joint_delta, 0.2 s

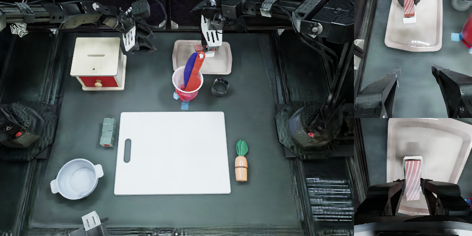R joints -45 24 2 0 61 130, 318 -140 49, 3 2 -100, -99 -10 -3, 24. L joints 46 15 19 -62 31 87, 293 48 98, 8 -73 -68, -99 -11 1, 45. Camera -241 -26 766, 36 -1 -93, 0 -100 1

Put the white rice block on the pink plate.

R495508519500480495476 L500500500500500500501
